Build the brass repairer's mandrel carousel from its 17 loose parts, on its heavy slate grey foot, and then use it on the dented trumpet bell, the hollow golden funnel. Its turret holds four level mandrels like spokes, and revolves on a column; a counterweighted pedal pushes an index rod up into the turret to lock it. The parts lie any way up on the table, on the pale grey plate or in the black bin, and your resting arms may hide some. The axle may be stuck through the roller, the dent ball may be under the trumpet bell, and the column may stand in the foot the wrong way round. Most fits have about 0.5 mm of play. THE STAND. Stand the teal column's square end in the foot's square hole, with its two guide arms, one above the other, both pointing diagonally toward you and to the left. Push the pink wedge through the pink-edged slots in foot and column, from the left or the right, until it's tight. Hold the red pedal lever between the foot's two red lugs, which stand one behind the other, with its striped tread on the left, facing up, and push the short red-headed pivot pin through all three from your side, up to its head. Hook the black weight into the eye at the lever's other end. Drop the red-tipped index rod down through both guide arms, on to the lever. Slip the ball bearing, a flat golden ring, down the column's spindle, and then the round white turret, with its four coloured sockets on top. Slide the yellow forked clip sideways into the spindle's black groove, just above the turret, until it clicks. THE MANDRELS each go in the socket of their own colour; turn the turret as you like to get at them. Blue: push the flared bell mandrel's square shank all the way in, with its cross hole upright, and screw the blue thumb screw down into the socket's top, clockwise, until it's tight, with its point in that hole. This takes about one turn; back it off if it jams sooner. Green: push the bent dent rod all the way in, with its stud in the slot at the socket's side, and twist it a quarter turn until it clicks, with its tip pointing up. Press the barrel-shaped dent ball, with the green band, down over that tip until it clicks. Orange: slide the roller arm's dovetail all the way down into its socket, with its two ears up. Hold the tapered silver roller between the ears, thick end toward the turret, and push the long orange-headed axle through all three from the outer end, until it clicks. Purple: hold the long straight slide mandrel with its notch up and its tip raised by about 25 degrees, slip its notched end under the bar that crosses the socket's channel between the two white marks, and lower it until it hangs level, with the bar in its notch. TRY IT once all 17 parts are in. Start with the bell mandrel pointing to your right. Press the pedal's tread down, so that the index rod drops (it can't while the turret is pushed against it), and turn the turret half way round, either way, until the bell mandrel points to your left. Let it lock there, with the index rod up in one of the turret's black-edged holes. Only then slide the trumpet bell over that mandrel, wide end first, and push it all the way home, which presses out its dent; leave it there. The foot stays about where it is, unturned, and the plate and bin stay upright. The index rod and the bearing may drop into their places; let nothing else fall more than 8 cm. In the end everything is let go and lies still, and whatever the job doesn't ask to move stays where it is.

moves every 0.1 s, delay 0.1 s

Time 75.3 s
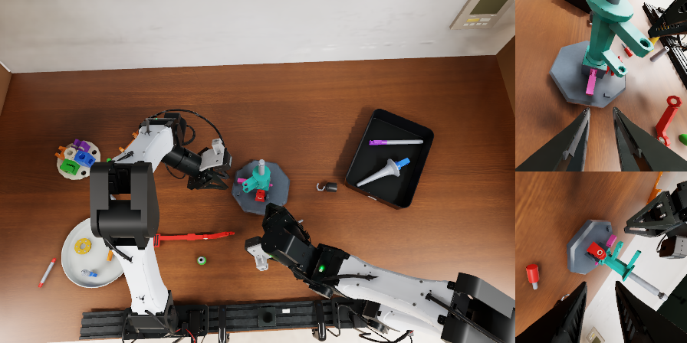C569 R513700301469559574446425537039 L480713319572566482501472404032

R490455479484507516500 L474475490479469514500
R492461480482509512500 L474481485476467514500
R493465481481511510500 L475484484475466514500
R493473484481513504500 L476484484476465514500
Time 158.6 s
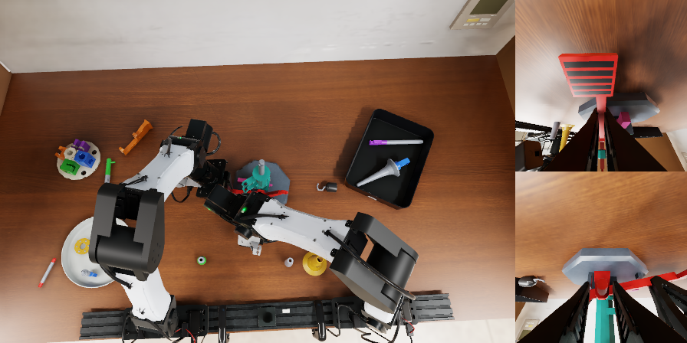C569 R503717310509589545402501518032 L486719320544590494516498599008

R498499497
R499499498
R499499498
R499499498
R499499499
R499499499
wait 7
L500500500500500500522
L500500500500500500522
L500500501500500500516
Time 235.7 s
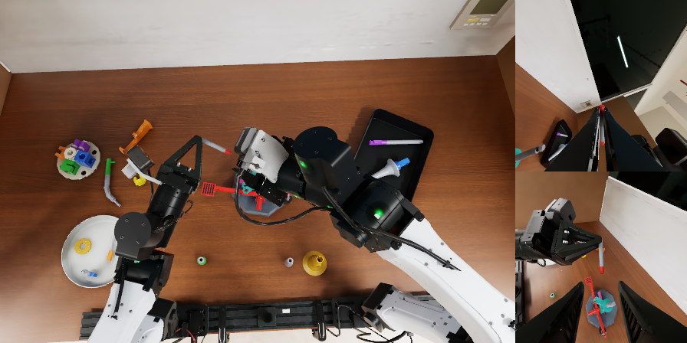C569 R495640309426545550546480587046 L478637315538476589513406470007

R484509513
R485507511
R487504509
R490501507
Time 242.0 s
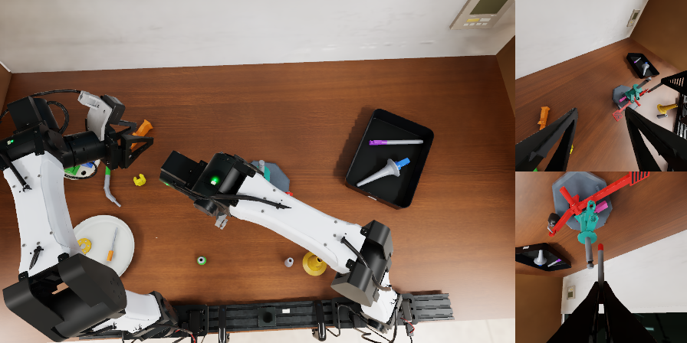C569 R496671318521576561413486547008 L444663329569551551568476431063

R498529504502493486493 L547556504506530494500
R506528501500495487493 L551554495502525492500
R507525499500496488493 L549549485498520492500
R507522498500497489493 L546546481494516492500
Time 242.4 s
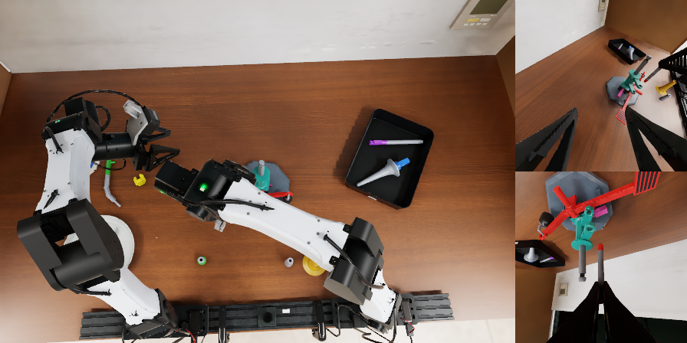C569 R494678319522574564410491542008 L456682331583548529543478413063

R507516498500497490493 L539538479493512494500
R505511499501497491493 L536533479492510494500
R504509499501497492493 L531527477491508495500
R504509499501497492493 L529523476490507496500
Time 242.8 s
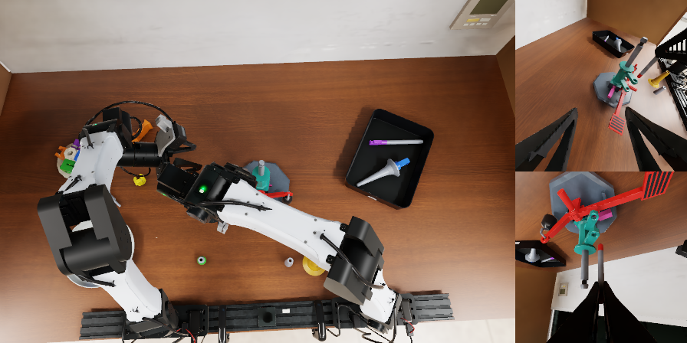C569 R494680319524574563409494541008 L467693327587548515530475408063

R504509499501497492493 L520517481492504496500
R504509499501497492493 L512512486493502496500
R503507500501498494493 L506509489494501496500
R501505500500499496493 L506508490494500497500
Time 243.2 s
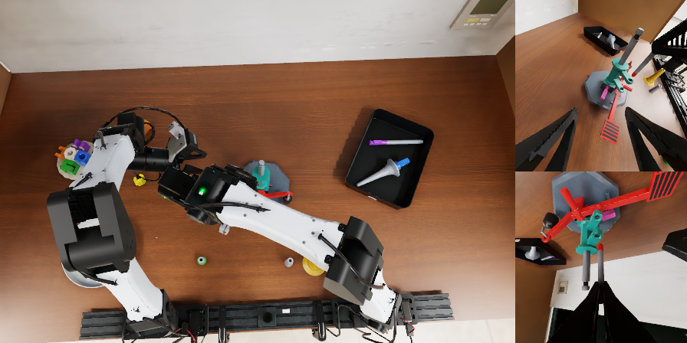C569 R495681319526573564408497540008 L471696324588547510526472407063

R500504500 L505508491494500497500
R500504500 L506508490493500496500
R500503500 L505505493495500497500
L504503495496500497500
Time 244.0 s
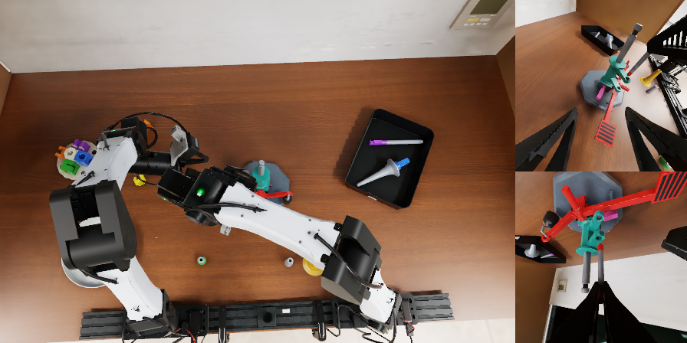C569 R495683319527572564408499539008 L473697322589545508524468408063

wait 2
R500502499
R501504497499500501493
R502506496498500500493
R502505496
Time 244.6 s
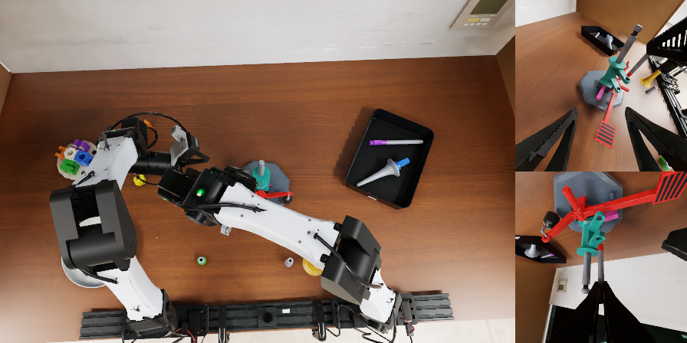C569 R495683319527572564408500539008 L473697322589545508524468409063

R500503497
R500502497
R500502497
R500502497
R500502497
R500501498
hold
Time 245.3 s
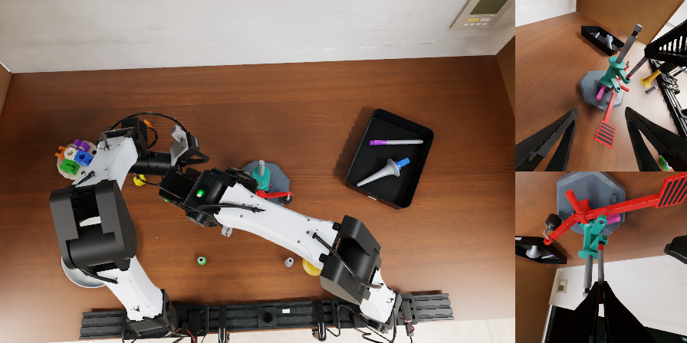C569 R496684318528572563408501539008 L473697322589545508524468409063

hold
R500498499
R500498499
R500498499
R501497500
R501497500
R500500501
R500502501500500502493
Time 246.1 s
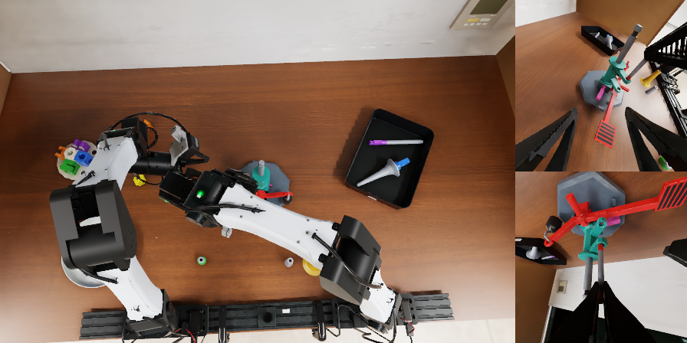C569 R496685318528573563408501539008 L473697322589545508524468409063

R501502501
R502501501
R501498501
R501497501
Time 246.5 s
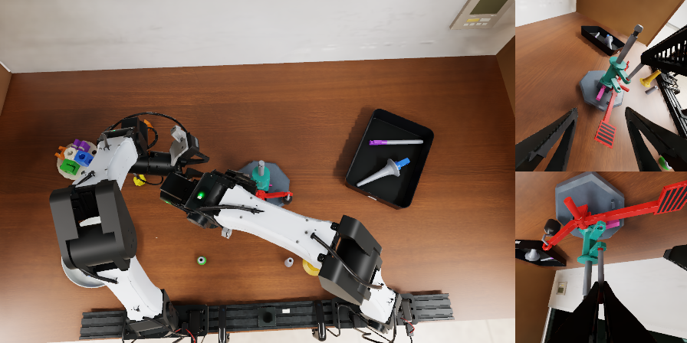C569 R495687318527573563408500539008 L473697322589545508524468409063

R501496501
R501496501
R501496501
R501496501
R501497501
R501498502
hold
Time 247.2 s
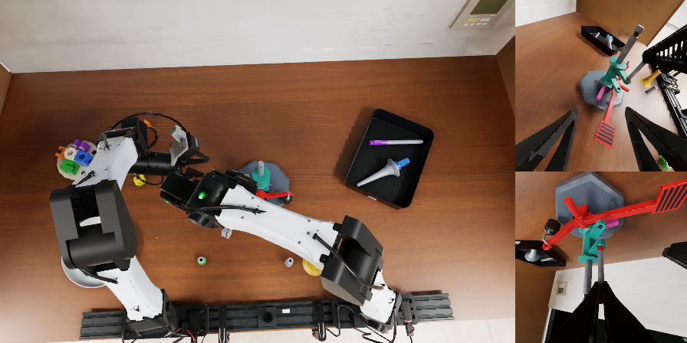C569 R495686318526573563408499539008 L473697322589545508524468409063

hold
R500501501
R501502501
R501505501
R501507501
R501506501
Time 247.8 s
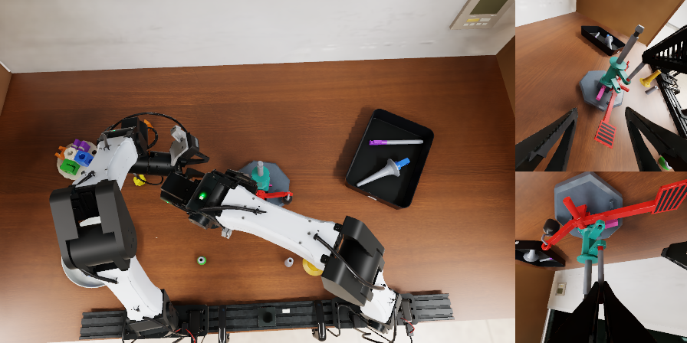C569 R495686318525573563408499538008 L473697322589545508524468409063

R501505501
R501504501
R501504501
R501504500
R501504501
R501503501
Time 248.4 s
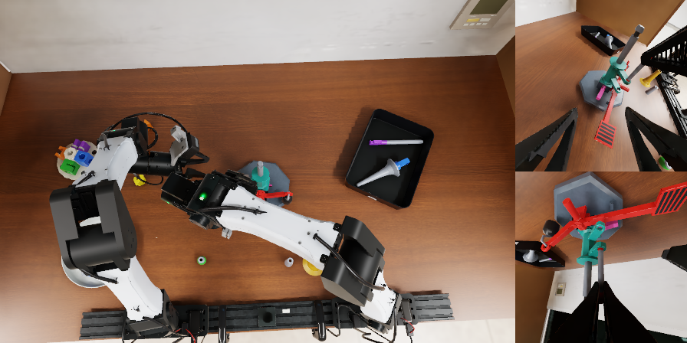C569 R495687318525573563408499538007 L473697322589545508524468409063

R501503501
R501502501
R501502500
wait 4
R499502499
R498503498501500499493
R498506498
R498508499
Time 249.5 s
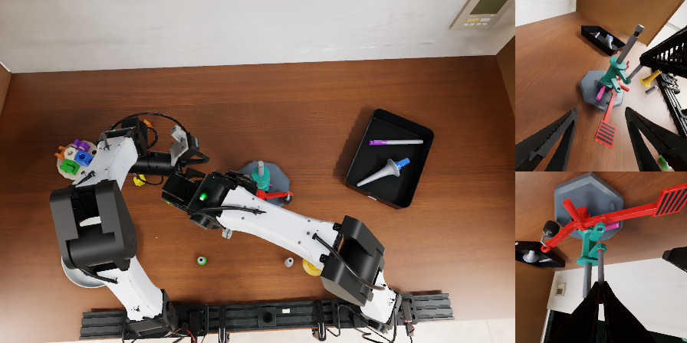C569 R495688318525573563408499538008 L473697322589545508524468409063

R499511499
R499513499
R499514499
R499513499
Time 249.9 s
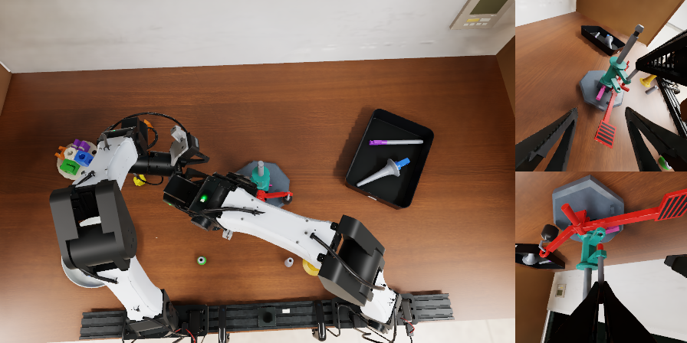C569 R495690318525573563408499538008 L473697322589545508524468409063

R499513499
R499513499
R499513499
R499513499
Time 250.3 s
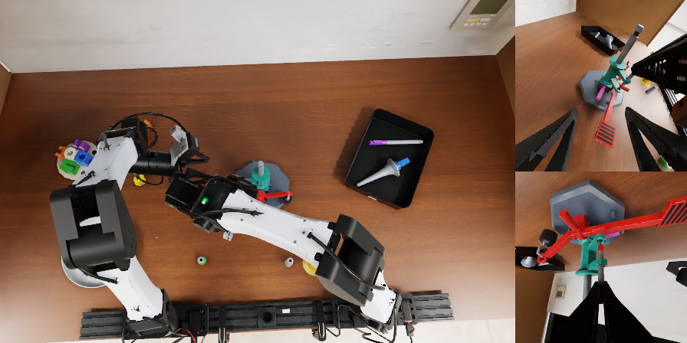C569 R495693318525573563408498538007 L473697322589545508524468409063

R499512499
R499509499
R499508499
R498507499
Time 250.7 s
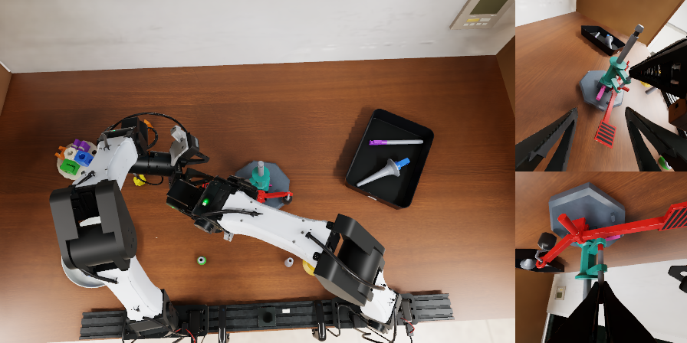C569 R495695318525573564408498538007 L473697322589545508524468409063

R498507499
R498506499
R498506499
R499506500
R499504500
hold
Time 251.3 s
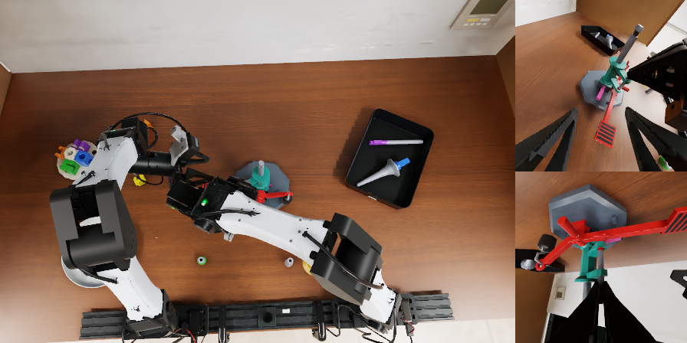C569 R496697318526573563408500539007 L473697322589545508524468409063

hold
hold
hold
R500499501501500500522
R500499501501500500522
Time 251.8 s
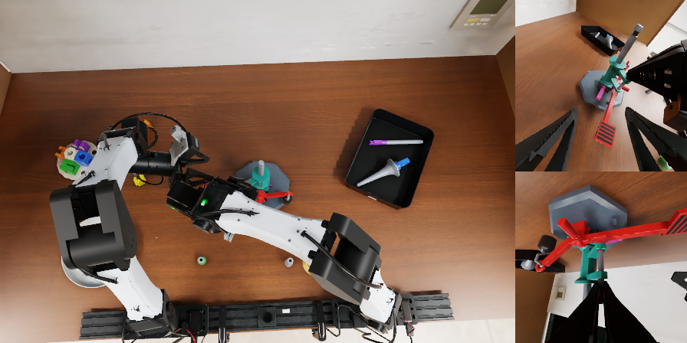C569 R496697318526573563408500539010 L473697322589545508524468409063

R500499501501499500515
hold
hold
hold
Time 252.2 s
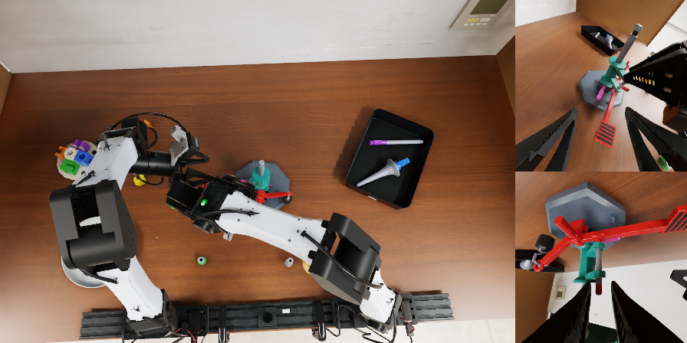C569 R495697318526572564408499539028 L473697322589545508524468409063

hold
hold
hold
R500498499
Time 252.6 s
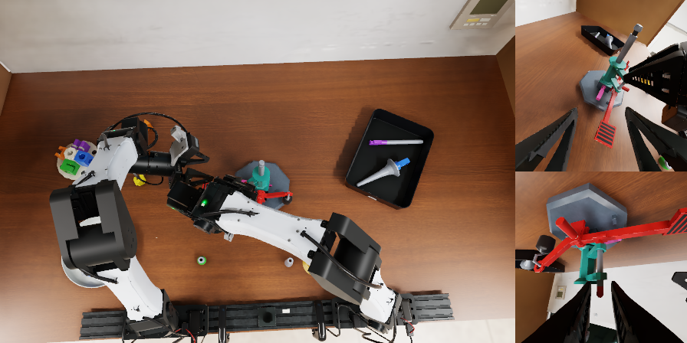C569 R496697318526572564408499539028 L473697322589545508524468409063

R500497500
R500497500
R499497500
R499497500
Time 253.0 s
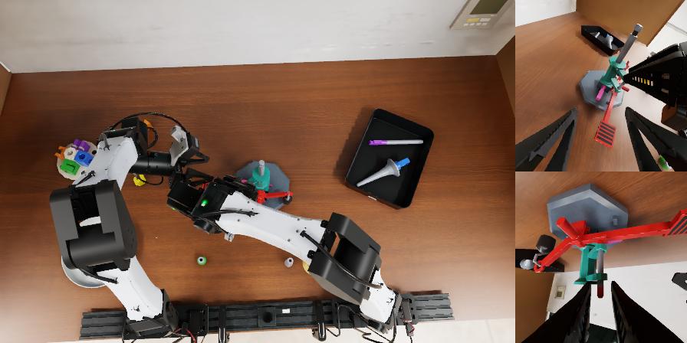C569 R496697318527572564408500538028 L473697322589545508524468409063

R499497500
R499497500
R499498500
R499497500
R499498500
R503489482497503498500 L488502494490493506505
R506480465494505496500 L477504487479486511505
R493467461493510508500 L466502483474479515500
R487462462492516518500 L458496485475474518500
R490467477491526529535 L455493485477471519500
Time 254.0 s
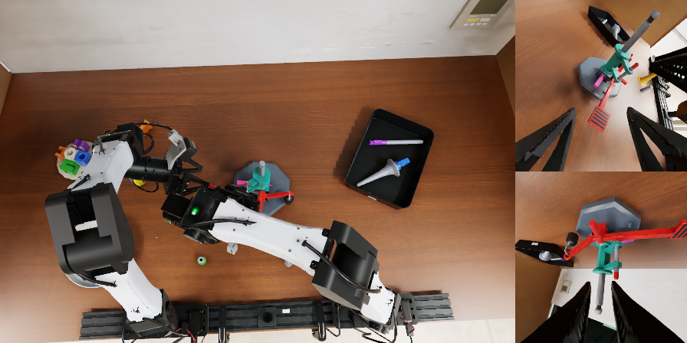C569 R498690308534575558409509541029 L468700317583555507538452421068

R501474485488532532535 L454496483476468518500
R509484489485535532516 L454499482475466518500
R513489492483537531500 L453500481475465517500
R510492492482537530500 L453500481477463517500
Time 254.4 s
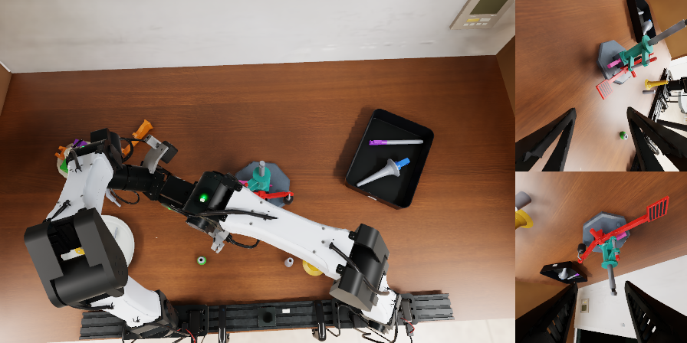C569 R500681304525588541424491564063 L456699312569571514567445451068

R506493491481537529500 L453501481478462517500
R504494491480536529500 L453501480480461517500
R502493492479536529500 L452501480481460517500
R501492492478535529500 L452500479483459516500
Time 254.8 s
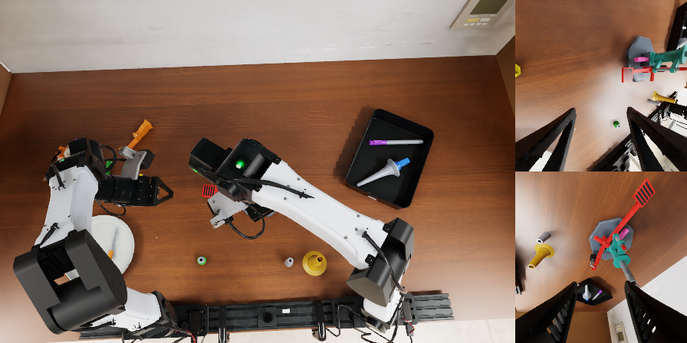C569 R506678305511597521455486588063 L444700307551584517586449492068

R499495492477535528500 L452499479484458516500
R497497494476534528500 L452499479486457517500
R496496496476533528500 L451499479487457517500
R496493499476532529500 L451498478489456517500
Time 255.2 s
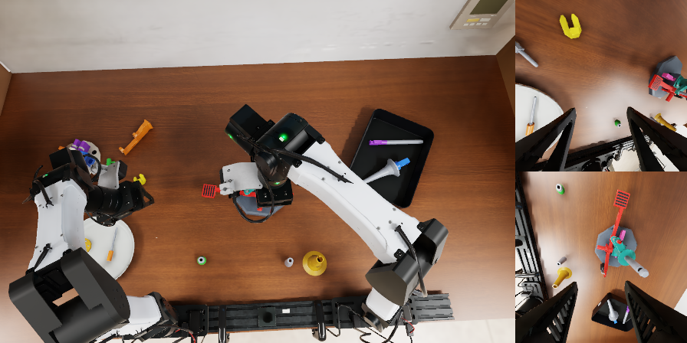C569 R509676306487599504492494599063 L432702301532593517586464535068

R496491500476532530500 L451498477490455517500
R496489503476531532500 L451496476491455518500
R497487504476529532500 L451496475492455518500
R500486506476527533500 L451495475494455519500
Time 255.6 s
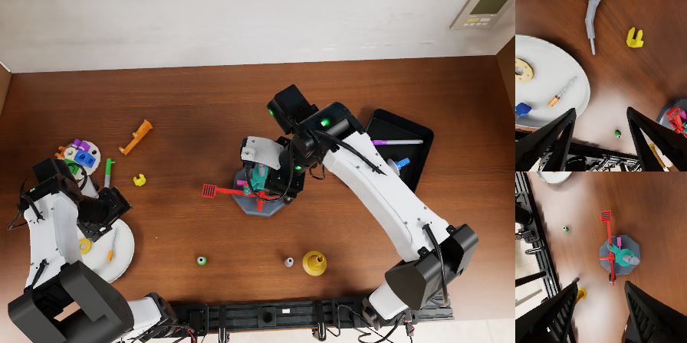C569 R511674310459591498523513596063 L420703295511598514567482572068

R503485507476526534500 L451495474495455519500
R508487507476524534500 L453495474497457519500
R512487506477522533500 L455495474498458518500
R513489504479518531500 L459496478499463517500
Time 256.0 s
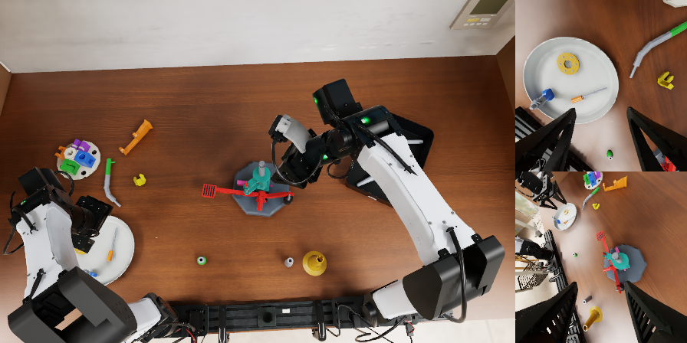C569 R516672315433574501542537583063 L407705290492599509534494594068

R514491503482515529500 L460496482501467517500
R513493501485512527500 L465502485501474514500
R513495499486510524500 L469508486500479511500
R512499495487508520500 L479517486498486506500
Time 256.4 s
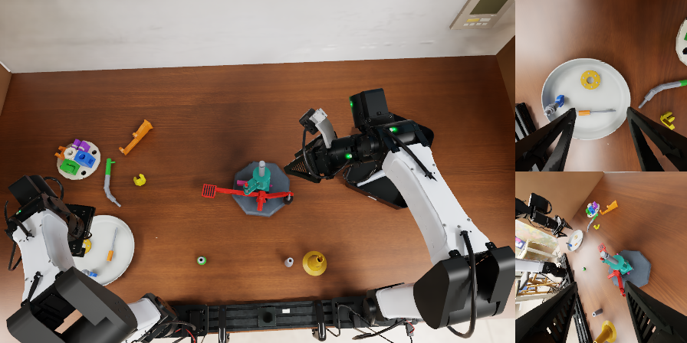C569 R522673318418557507545557569063 L397707287477597506505495600068

R512504494488507517500 L488524484495491502500
R507502494490505513500 L493517486495495501500
R502498496492502509500 L493506490497496503500
R499494497495500507500 L491498494499497505500
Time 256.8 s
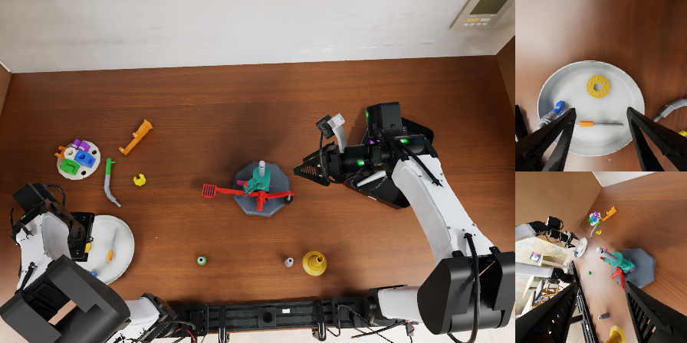C569 R526675317413548510543566561063 L395714284478598502498498600068

R499494498496500507500 L491497495499497505500
R499495499496500506500 L491496495499497504500
R499495499496500506500 L491495496499497504500
R499497499497500505500 L492496496499498504500
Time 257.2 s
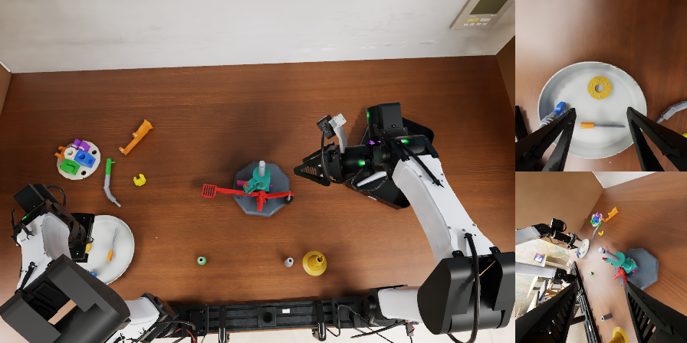C569 R526674317411546509541569560063 L394714284477597501497499600068

R499499499497500503500 L494496498500498503500
L496496500
R500502500 L498497500
R500503500 L498497501
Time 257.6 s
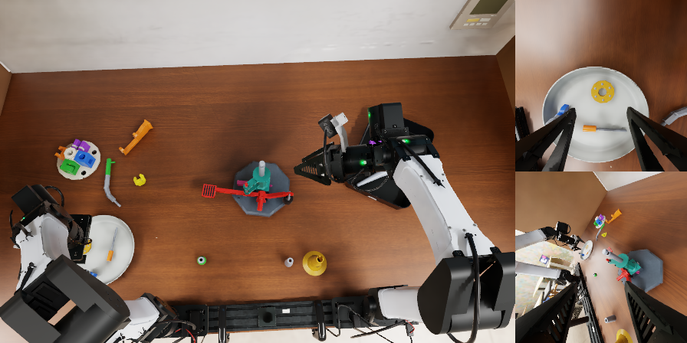C569 R525673316410543508539571559063 L393714283475597499496500600068

R500503501 L499497502
R500503501 L499497502
R500503501 L499497502
R500503501 L499497502
R500502500 L499497502
